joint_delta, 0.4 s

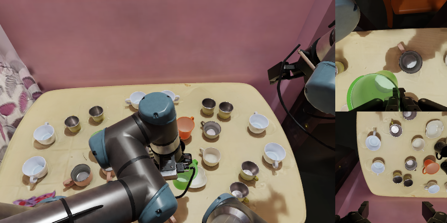R joints 44 -126 110 -94 -70 -42, 375 -313 438, 48 0 -88, 1 100 0, 88. L joints 27 -111 131 -116 -93 -62, 258 -1 187, -1 -11 -99, 2 99 -11, 5. Camera -72 38 880, 63 -5 -77, -8 -100 0

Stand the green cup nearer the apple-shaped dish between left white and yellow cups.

L739632397503473865496
